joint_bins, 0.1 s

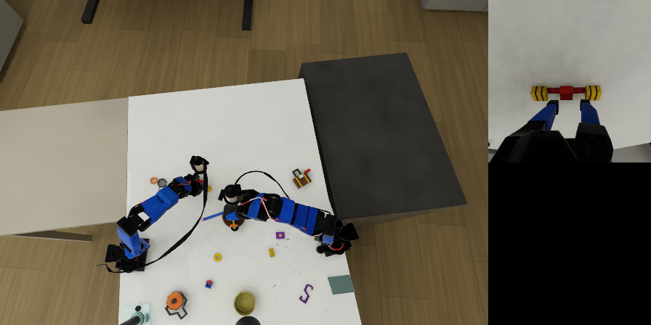R joints 32 17 -41 73 91, 101 -10 181, 22 63 -74, 93 -36 -3, 44. L joints -53 25 4 30 91, 225 101 28, 37 -35 -86, 70 71 2, 29. Camera -25 -43 894, 33 -1 -94, -8 -100 -1

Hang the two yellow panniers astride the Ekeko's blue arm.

128 128 128 128 128 98 128 130 130 124 128 65
